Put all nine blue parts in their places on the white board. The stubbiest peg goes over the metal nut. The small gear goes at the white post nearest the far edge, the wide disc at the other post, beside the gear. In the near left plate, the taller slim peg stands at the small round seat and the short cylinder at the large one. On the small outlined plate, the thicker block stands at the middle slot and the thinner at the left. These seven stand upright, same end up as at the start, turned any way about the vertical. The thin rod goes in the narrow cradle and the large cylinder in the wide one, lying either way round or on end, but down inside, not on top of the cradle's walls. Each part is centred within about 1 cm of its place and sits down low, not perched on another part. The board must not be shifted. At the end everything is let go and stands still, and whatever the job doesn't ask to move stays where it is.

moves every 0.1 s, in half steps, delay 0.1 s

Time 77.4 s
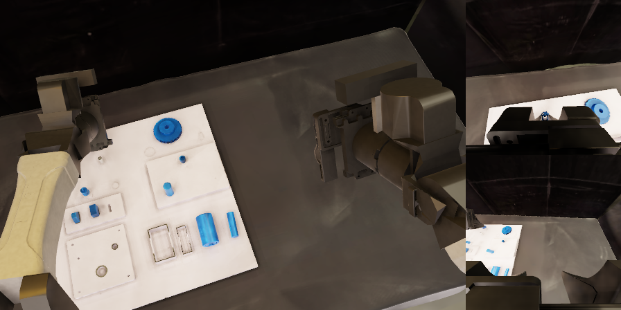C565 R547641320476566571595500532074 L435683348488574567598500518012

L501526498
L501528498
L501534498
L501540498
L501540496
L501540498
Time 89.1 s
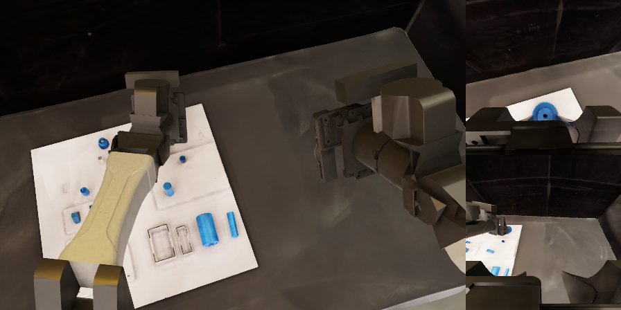C565 R547641320476566571595500532074 L469689357496567574600501504049

L499496508
L499496508
L500496506
L500496504
L501496503
L503496503
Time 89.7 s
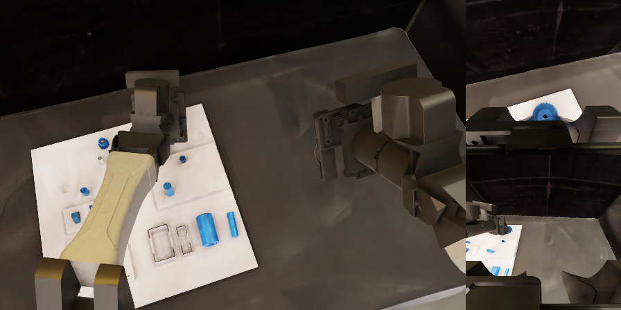C565 R547641320476566571595500532074 L469689357496567574600501504049

L502496501
L502496501
hold
hold
L500498500501498498460
L500498500501500498460
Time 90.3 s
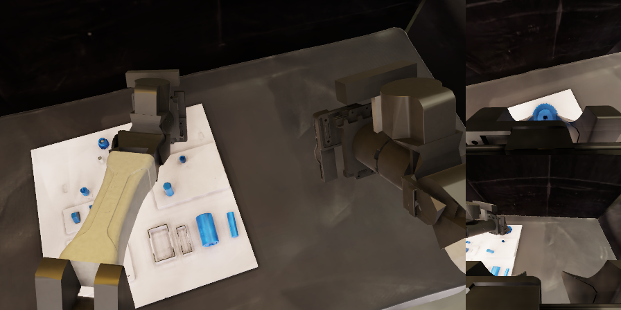C565 R547641320476566571595500532074 L469689358497567575600501503049

L500498500501500498464
L501500496498500499471
L501500496498498499471
L499500497498498499471
L497480497
L496462494
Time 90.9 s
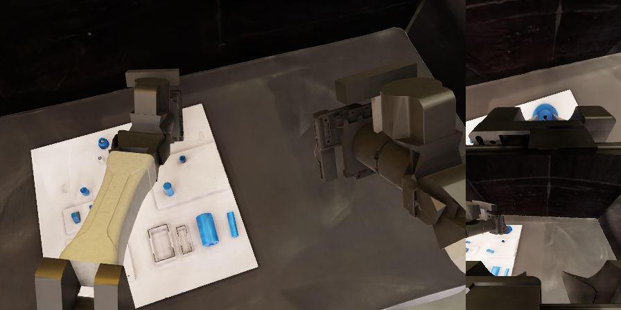C565 R547641320476566571595500532074 L469689358497566575600501503030

L473436481500494500490
L447418470503490499490
L424418457503488499490
L409414452504488500490
L408420455508488501490
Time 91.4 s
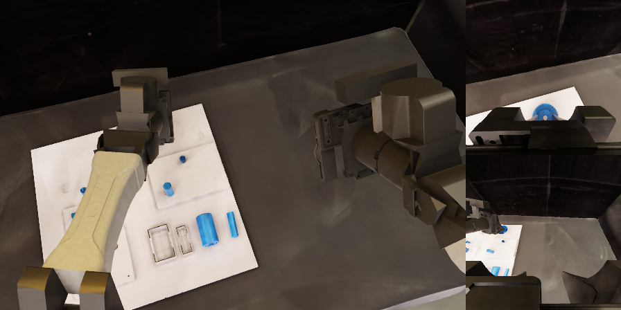C565 R547641320476566571595500532074 L464685354495569573600501505030

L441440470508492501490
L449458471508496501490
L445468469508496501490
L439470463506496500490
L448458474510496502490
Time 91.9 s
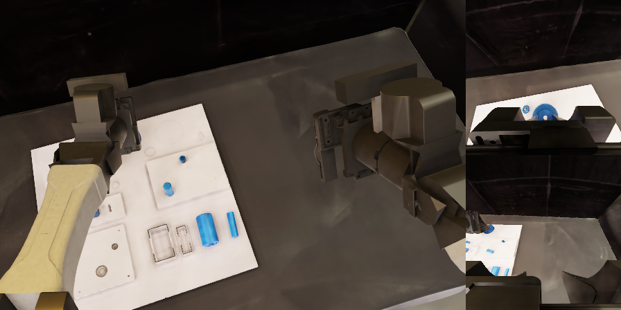C565 R547641320476566571595500532074 L448680345490569571599500514030

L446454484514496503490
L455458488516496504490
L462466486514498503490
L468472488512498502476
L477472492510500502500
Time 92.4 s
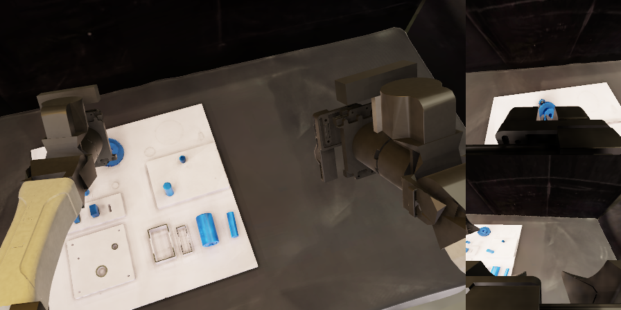C565 R547641320476566571595500532074 L437681340486569571598500519001

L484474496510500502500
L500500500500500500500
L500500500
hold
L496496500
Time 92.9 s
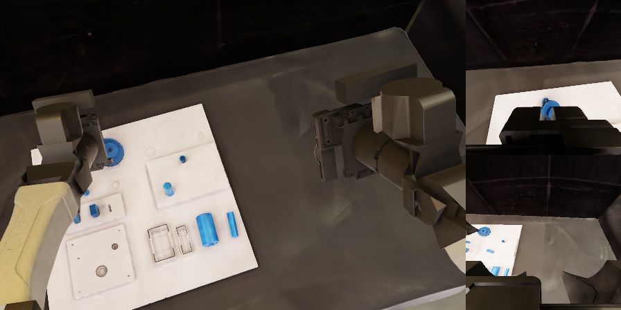C565 R547641320476566571595500532074 L435683340486569571598500520000

L502488501
L504480500499500504500
L508476501495500513525
L510472502492500521525
L517476500489502530540
L523488496485502535524
L519506490479502539516
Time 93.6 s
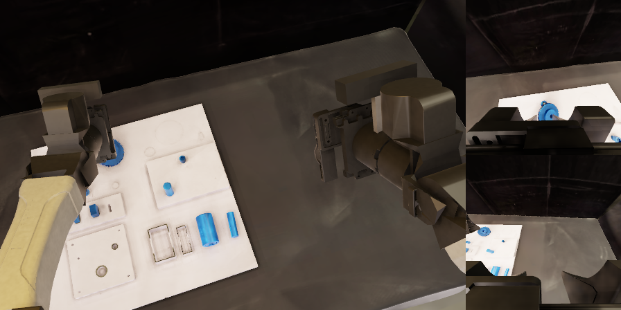C565 R547641320476566571595500532074 L438677341481567571598508519041

L512518485476500542500
L499520485479498533500
L495518483482496532500
L494512487484496531500
L496508492487498529500
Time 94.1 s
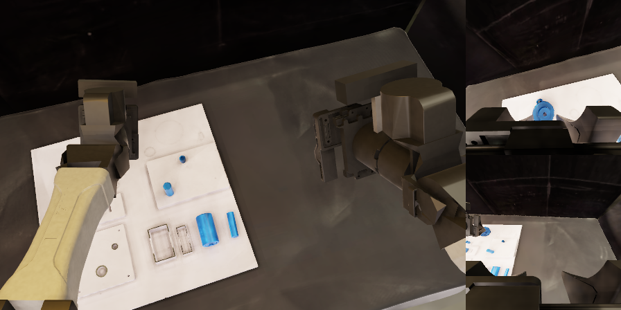C565 R547641320476566571595500532074 L443678341472569567596525515049

L505508493487500529500
L509510493484500531500
L503508492487498525500
L496504492491498518500
L491502490493498512500
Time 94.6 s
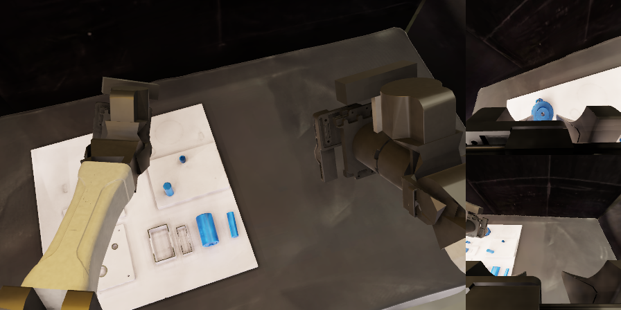C565 R547641320476566571595500532074 L445680342461568563591541512049

L488500491495498509500
L490502492495498507500
L492502493496498505500
L494502493496498505500
L495502496
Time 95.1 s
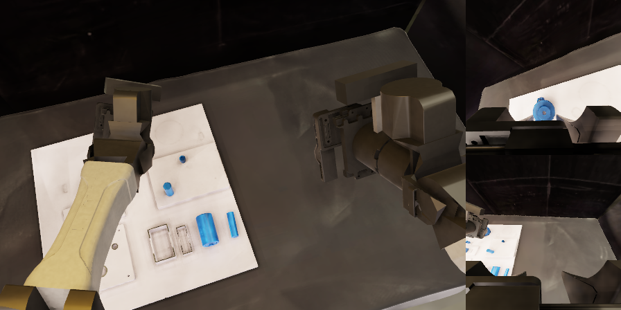C565 R547641320476566571595500532074 L444680341459567562589543512049

hold
hold
hold
hold
hold
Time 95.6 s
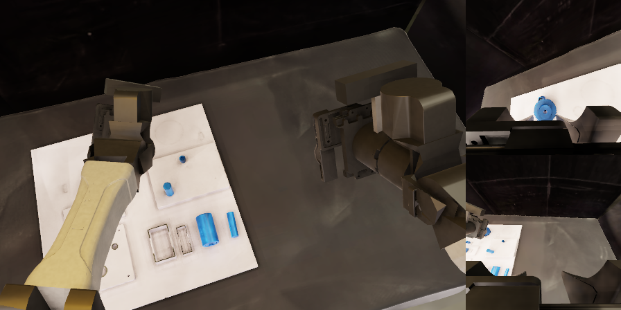C565 R547641320476566571595500532074 L443680340457567560588545512049

hold
L499504502
L496510505
L493514506
L493518508
L494514511
L493512514
L492510516505502498500
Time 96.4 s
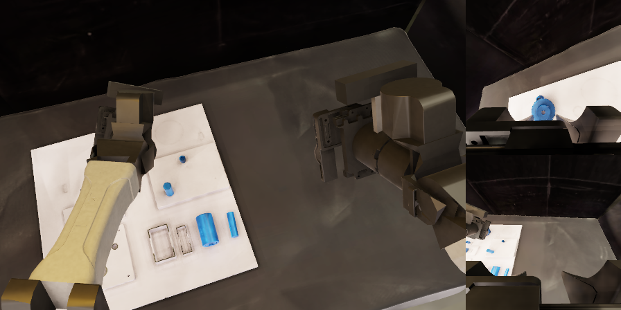C565 R547641320476566571595500532074 L443683340457569559588546511049

L489510517505502498500
L492508516506502496500
L494508515506502496500
L498506516506502496500
L499504515506502496500
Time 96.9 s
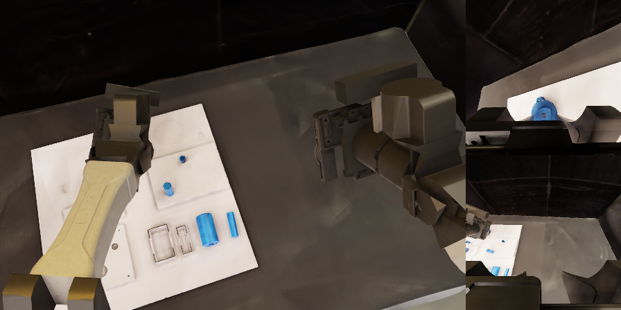C565 R547641320476566571595500532074 L441685341457569559588546511049

L501502513506502496500
L502498511506502496500
L502496511506502496500
L500498511506502496500
L500498511506502496500
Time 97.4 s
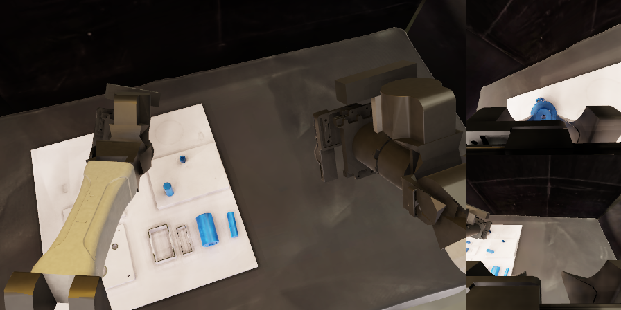C565 R547641320476566571595500532074 L441686341457568559588546511049

L501498509
L500500504
hold
hold
L501502496
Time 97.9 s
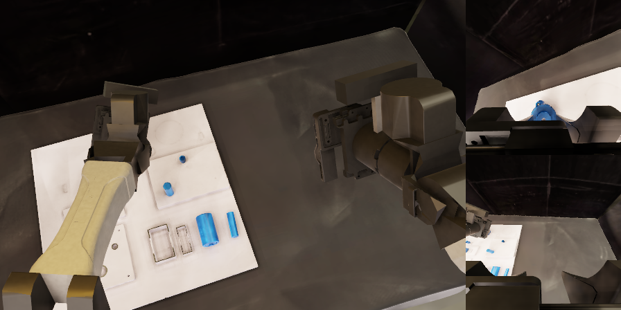C565 R547641320476566571595500532074 L441686343458567561589544512049

L500502496
L500502496
L500502496
L500502496
L500502496
L500502496
L500502496
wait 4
L496496499
L492494497
L492494497500500500460
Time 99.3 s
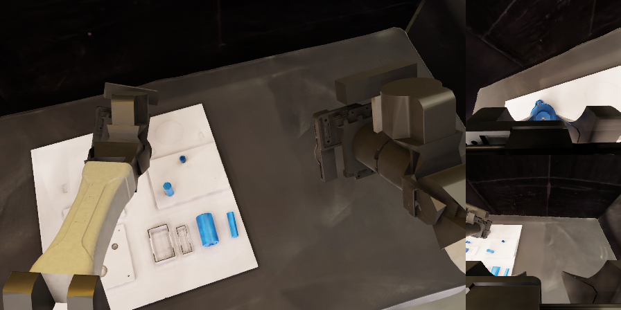C565 R547641320476566571595500532074 L441686343459568561589544511049

L494494498500500500460
L496492500500500500464
L498494499500500500471
L498494499500500500471
L498494499500500500471
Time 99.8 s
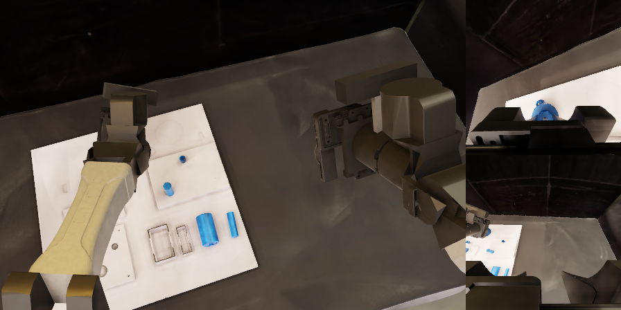C565 R547641320476566571595500532074 L440686343458568561589545511030

L498488499
L498482499
L494474498498500493490
L493466495499498487490
L489462496501496475490
L487460500504494465490
L488462498504492459490
L488462498506490455490
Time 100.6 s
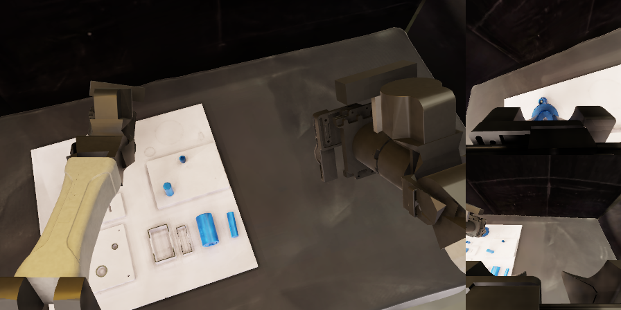C565 R547641320476566571595500532074 L439685341464573558592537510030

L486464497506490455490
L492466499506490455490
L506470502505494463490
L513474505506496466490
L513484505505496468490
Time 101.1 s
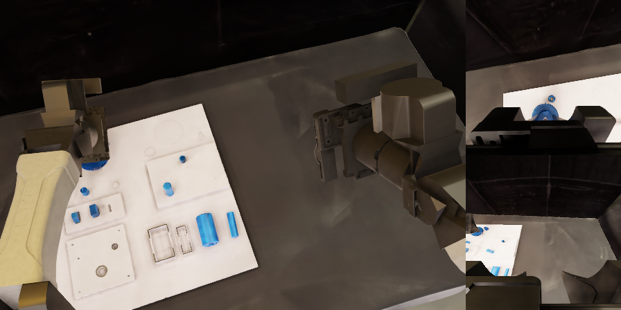C565 R547641320476566571595500532074 L432683339479581555598514517030

L518494504505498476490
L518494509506498485490
L510492512505498491490
L508492512507498494490
L507492511506498496490
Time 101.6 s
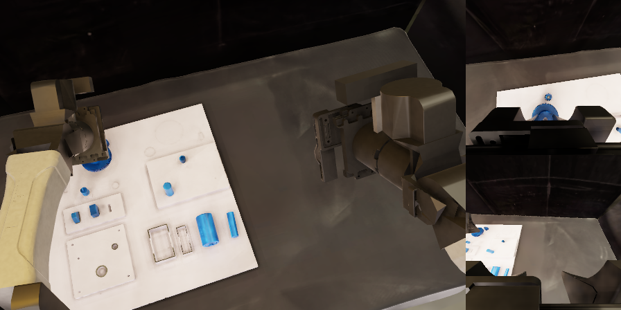C565 R547641320476566571595500532074 L434683338488583555598503518030

L505492510505498498490
L504492512505498498490
L502492511505498498490
L502490511505498498490
L502492511
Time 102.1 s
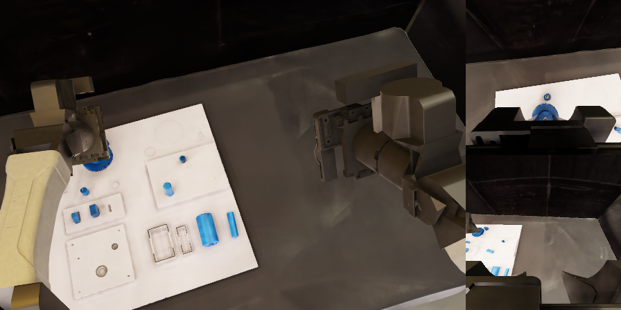C565 R547641320476566571595500532074 L434683338489583555598501518030

L500492511
L501494509
L500498506
hold
hold
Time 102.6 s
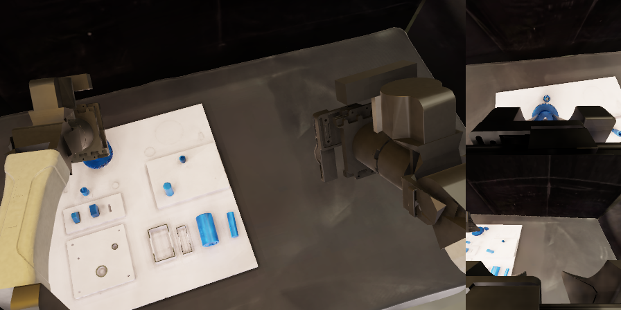C565 R547641320476566571595500532074 L434681339489582556598500519030

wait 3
L501508498
L501514496
L500518494
L502520490
L502520488
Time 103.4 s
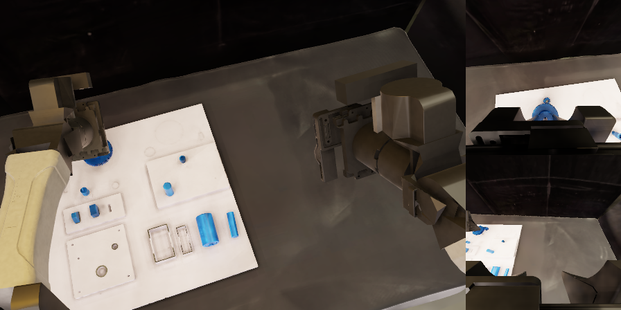C565 R547641320476566571595500532074 L434682340489581558598500519030

L502512488
L502508490
L500510489
L500510487
L500508487
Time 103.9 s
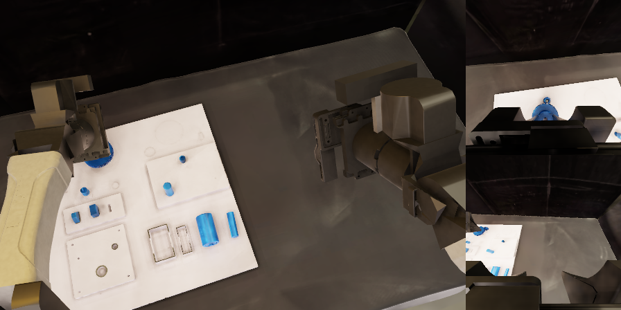C565 R547641320476566571595500532074 L434683340489581558598500519030

L501500492
L501492498
L500488500
L500490500
L500488500
L500490500
L500490500
L498490499
L500490500
L500490500
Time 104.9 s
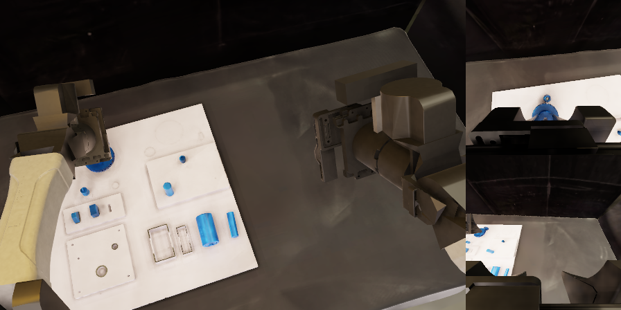C565 R547641320476566571595500532074 L435685339489582556598500519030

L500494500
hold
hold
hold
hold
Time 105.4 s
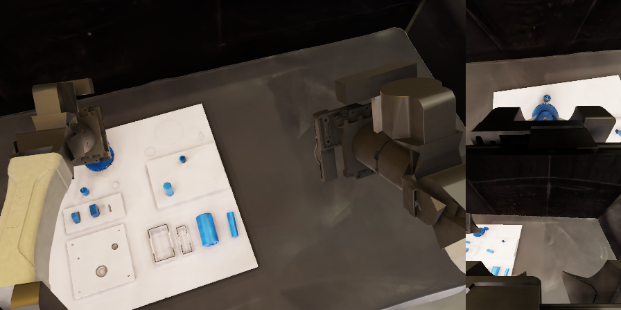C565 R547641320476566571595500532074 L435684339489582557598500519030

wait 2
L499504502
L500512500498500499490
L500514500
L500520500
L501526498496500499490
L501528498
L501534498
L501540498
L501544498
L501546498
L500546500
L501544498
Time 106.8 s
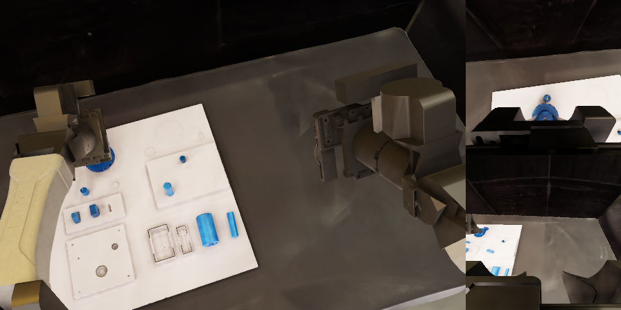C565 R547641320476566571595500532074 L435685339489582557598500519030

L501542496494500500490
L501540496494500500490
L501540496494500500490
L500540496494500500490
L500540496494500500490
L500538496494500500490
L500536496494500500490
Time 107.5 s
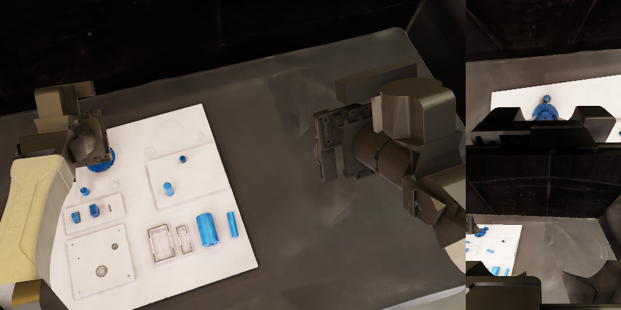C565 R547641320476566571595500532074 L435686339489581557598500519030

L500530496
L501520496
L502510494
L502506494
L500506494
L500506494
L500506494
L502506494
L500506494
L500506496
L500506496
L502506494
L501506496
L501506496
L500500500500500500490
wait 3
L500500500500500500514
L500500500500500500514
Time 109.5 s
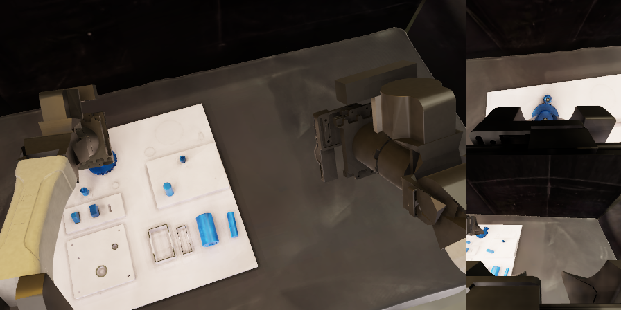C565 R547641320476566571595500532074 L434689339489582556598500519030

L500500500500500500513
hold
L506500502
hold
hold
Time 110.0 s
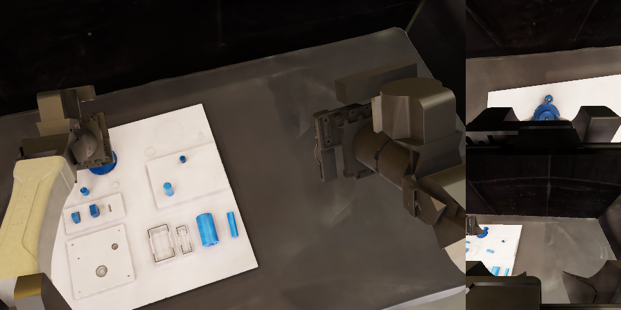C565 R547641320476566571595500532074 L434689339489582556598500519042

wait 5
L502480501
L502462501
L522436499500504500500
L540408500502508501500
L560400505506510500493
L574404508510510502493
L573414504510508502500
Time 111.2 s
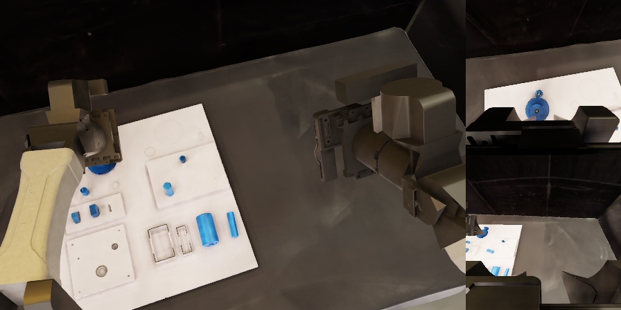C565 R547641320476566571595500532074 L442684337492586551599501514034

L572420501511506500500
L569414509515504499494
L565410513519504501494
L568412517520504499500
L572416518520504499500
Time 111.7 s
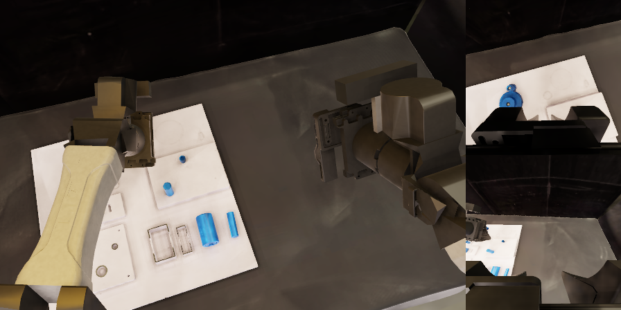C565 R547641320476566571595500532074 L458684334497589546600501505027

L570422519520502499500
L544428520522500499500
L531446520520498499500
L521456518518498498500
L520460520518498498500
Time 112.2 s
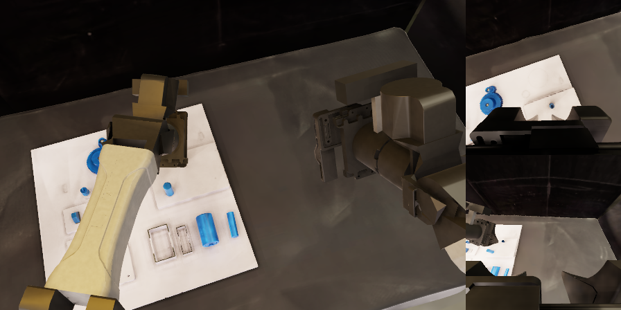C565 R547641320476566571595500532074 L474681333500588547600501498029

L517462523518498498500
L518458526518498498500
L513462528520498497500
L504468529518496496500
L497474531518496496500
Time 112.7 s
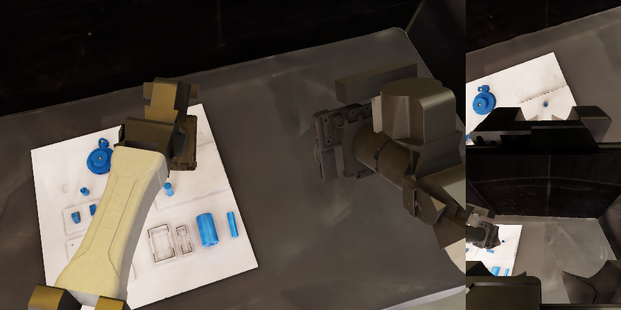C565 R547641320476566571595500532074 L478682332501589546600501497029

L495472530518496498500
L495476530518496498500
L495474530518496498500
L495472530518496498500
L495466530518496496500
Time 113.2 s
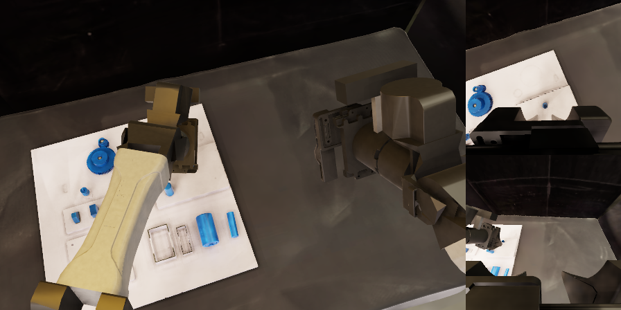C565 R547641320476566571595500532074 L478685332501589546600501497029

L497464531520496497500
L496464528518496498500
L496458528518496498500
L496454528518498498500
L497456525516498497500
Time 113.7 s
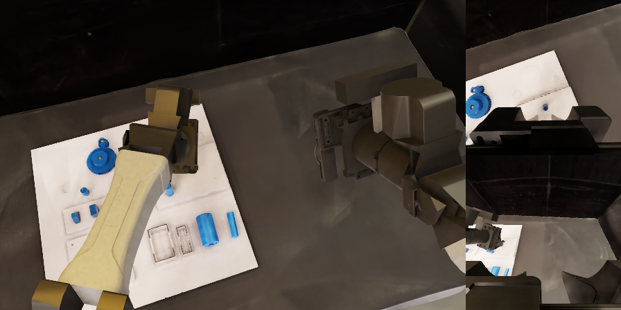C565 R547641320476566571595500532074 L478686333500588547600501497029

L498460518513498499500
L498462512511498498500
L499466508509500499500
L499476504
L500492500
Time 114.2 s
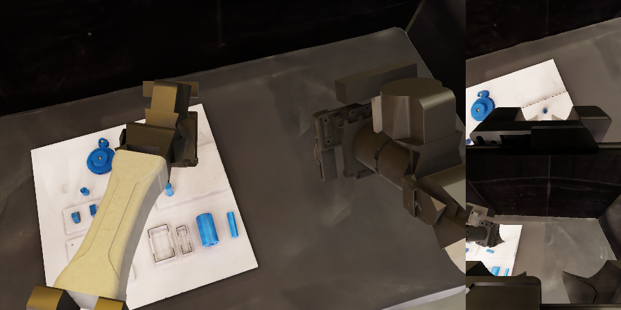C565 R547641320476566571595500532074 L478681335501585553600500498029

L499508497
L500512496
L500512496
L500512496
L500512496
L500512496
L500512496
L500512496
L499510497
L499510497
L499510497
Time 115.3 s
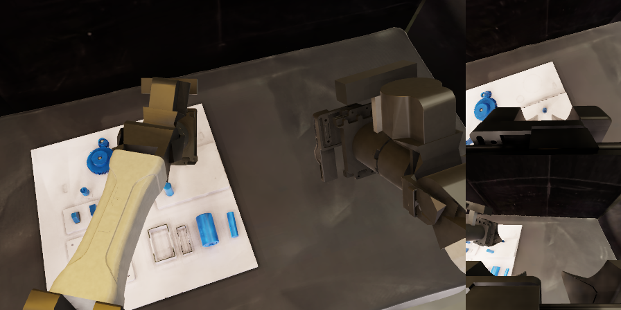C565 R547641320476566571595500532074 L478679336501584554600500498029

L501512498
L501512498
L499526502
L499536504
L500542506
L500534506
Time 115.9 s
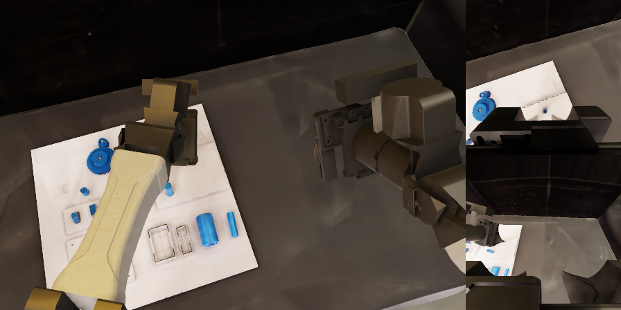C565 R547641320476566571595500532074 L478681336501584554600500498029

L500532506498500499500
L500528506
L500528506
L499526508
L499520508
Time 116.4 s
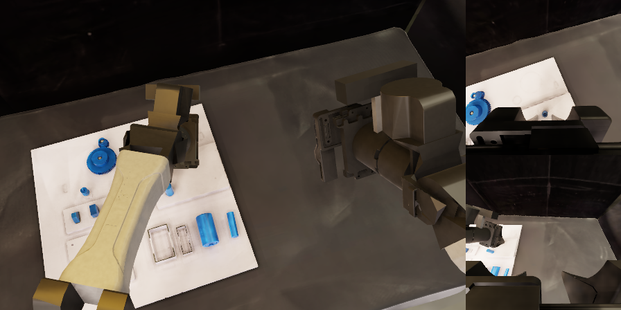C565 R547641320476566571595500532074 L478686336501585552600501498029

L500522506
L499526504
L497524503
L497522501
L497518501
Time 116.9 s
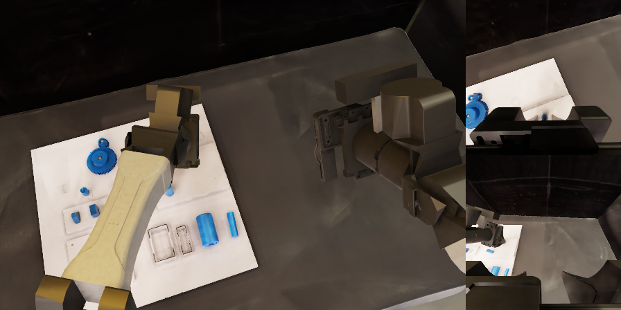C565 R547641320476566571595500532074 L478687337501585553600500498029

L497516501
L497514501
L498514499
L498514499
L500508500
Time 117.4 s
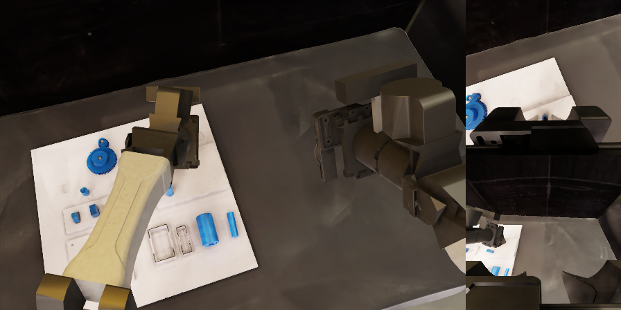C565 R547641320476566571595500532074 L478688337501585553600500498029

L500506500
L500506500
L502506501500500500471
L502506501500500500471
L498506499499500502484
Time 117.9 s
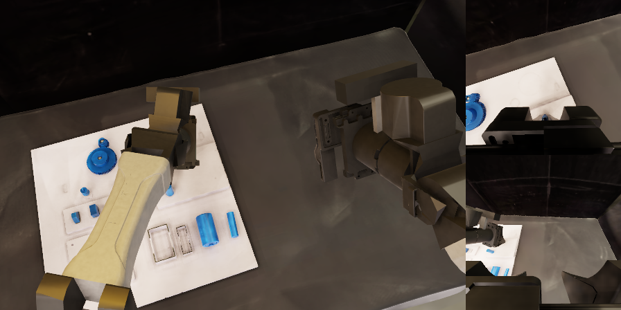C565 R547641320476566571595500532074 L478689337501585553600500498013

L500506500499500502491
L500504500499500502491
L499504497499500502491
L499486497
L499466497
L495434492499498502491
L488402485500496500491
L474402461502494501491
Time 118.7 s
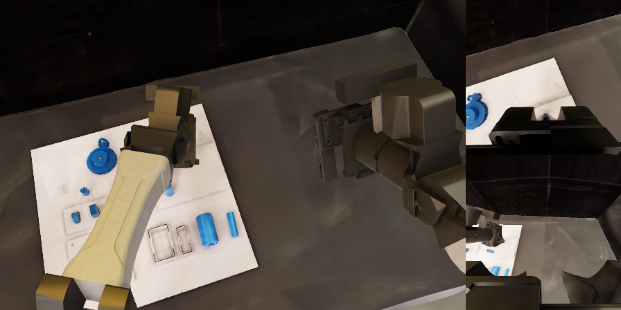C565 R547641320476566571595500532074 L478686337501585552600500498010

L457414437502492501491
L446422420502490501491
L443420428509490499491
L447420442518490498491
L451426448520490499491
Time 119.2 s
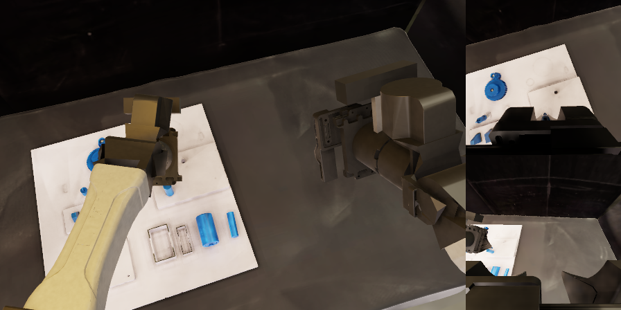C565 R547641320476566571595500532074 L470681323497588547600502503010

L451438443518492498491
L451448441515492499491
L450452445518494498491
L453456449518494498491
L454460451520494499491
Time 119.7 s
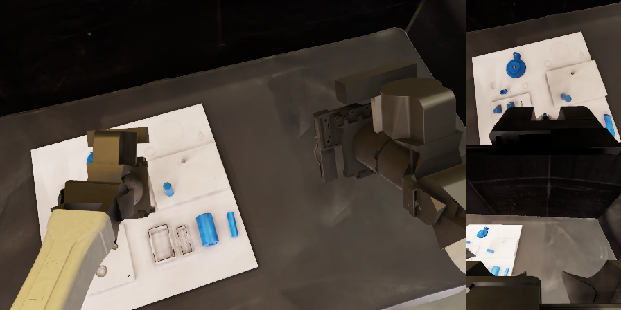C565 R547641320476566571595500532074 L460680309494588547600502509010

L459464455520496497491
L475462476520498497491
L481468487518500498491
L489472496518500498491
L488478491518500498491
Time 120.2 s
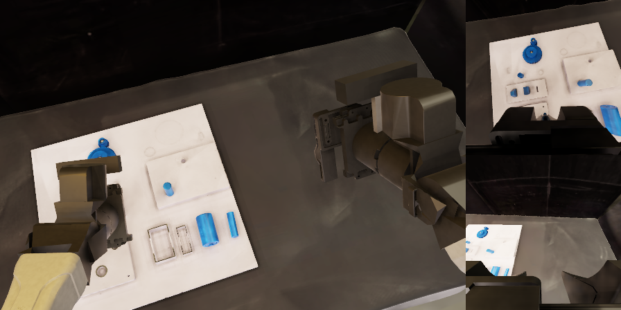C565 R547641320476566571595500532074 L450682298490587548599503514010

L491478490516500497491
L492470499516500497491
L497468509518500496491
L501468515518502496491
L504472512516502497491
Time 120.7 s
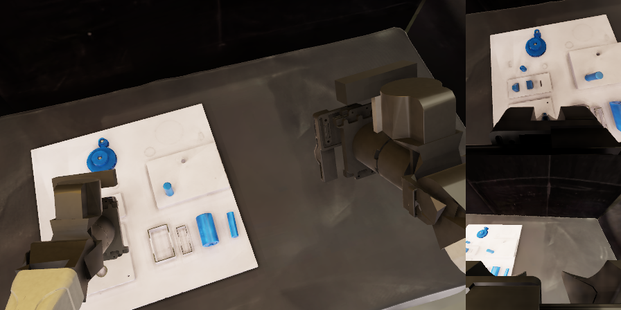C565 R547641320476566571595500532074 L448686294490587549599503515010

L504474512514502497491
L505480510511502498491
L504484508511502498491
L504484506510502497491
L503484503508500496491
